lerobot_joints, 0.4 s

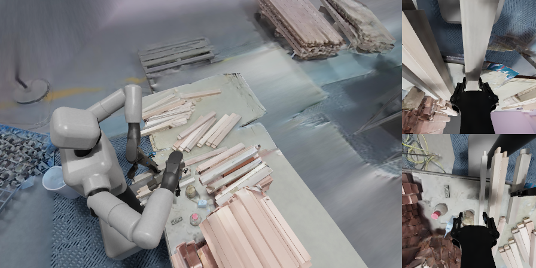R joints 131 50 -134 -115 13 -39 71, 299 -220 142, -14 0 -99, 0 100 0, 61. L joints -107 2 123 -122 1 33 -60, 262 -6 26, 32 2 -95, -4 100 0, 36. Camera 247 -653 1238, 25 51 -82, 89 -45 -1
{"right_j1.pos": 130.9, "right_j2.pos": 50.4, "right_j3.pos": -133.7, "right_j4.pos": -115.4, "right_j5.pos": 12.7, "right_j6.pos": -39.0, "right_j7.pos": 71.0, "right_grip.pos": 84, "left_j1.pos": -106.7, "left_j2.pos": 2.2, "left_j3.pos": 122.7, "left_j4.pos": -122.0, "left_j5.pos": 1.4, "left_j6.pos": 33.1, "left_j7.pos": -59.7, "left_grip.pos": 49}

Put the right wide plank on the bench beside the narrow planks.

{"right_j1.pos": 130.9, "right_j2.pos": 50.4, "right_j3.pos": -133.7, "right_j4.pos": -115.4, "right_j5.pos": 12.7, "right_j6.pos": -39.0, "right_j7.pos": 71.0, "right_grip.pos": 85, "left_j1.pos": -106.8, "left_j2.pos": 2.5, "left_j3.pos": 122.5, "left_j4.pos": -122.0, "left_j5.pos": 1.4, "left_j6.pos": 32.9, "left_j7.pos": -59.8, "left_grip.pos": 77}
